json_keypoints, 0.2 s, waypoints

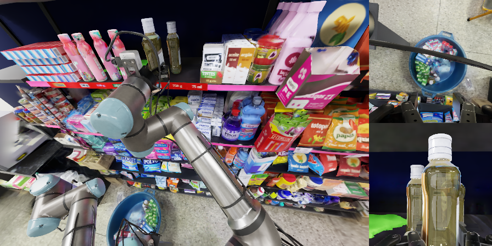R 533 176 1614, 100 2 0, 2 -100 0, 52. L 151 582 1014, 0 0 -100, -8 100 0, 56. Camera 80 -16 1773, 69 16 -70, 15 -99 -8
{"right": {"points": [413.3, 173.7, 1614.0, 532.7, 211.6, 1613.9, 533.8, 139.6, 1613.7]}, "left": {"points": [151.1, 581.9, 1133.8, 148.0, 619.6, 1013.8, 153.8, 544.0, 1013.8]}}

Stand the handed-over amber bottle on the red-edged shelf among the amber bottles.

{"right": {"points": [415.0, 174.3, 1612.7, 534.7, 192.3, 1612.2, 535.2, 159.8, 1612.2]}, "left": {"points": [151.3, 582.0, 1133.9, 148.1, 619.9, 1013.8, 154.0, 543.8, 1013.9]}}
